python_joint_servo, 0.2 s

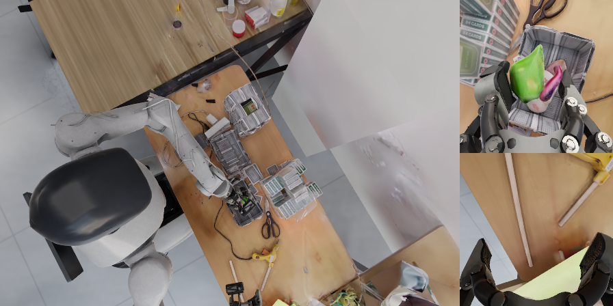R joints -175 -35 160 -102 -101 -57 -19, 160 -566 123, 21 18 -96, 95 -29 15, 121. L joints 25 -90 1 -83 41 12 -41, 354 -232 125, 30 -63 -71, -95 -29 -15, 60. Camera 335 -121 1347, 6 9 -99, 87 -50 0
right.servo_j([-3.059, -0.604, 2.799, -1.784, -1.755, -1.000, -0.335])
right.gripper.move(0.121)
left.servo_j([0.428, -1.566, 0.020, -1.449, 0.715, 0.205, -0.719])
left.gripper.move(0.060)

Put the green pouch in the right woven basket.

left.servo_j([0.475, -1.742, 0.052, -1.172, 0.740, 0.158, -0.621])
left.gripper.move(0.020)
